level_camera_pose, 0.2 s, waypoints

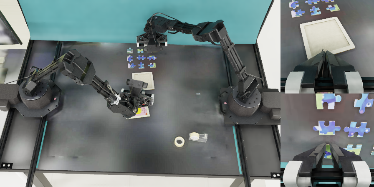R 62 1234 1091, 1 100 -1, -100 1 -4, 7. L 7 1238 854, 21 43 88, 97 -2 -23, 0. Camera 1254, 0 83 56, 100 0 0
R516809523501600499400501496007 L502810464521543588597498477000

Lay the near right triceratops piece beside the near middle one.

R516810522502600499400502496000 L501812464520544587598500478000
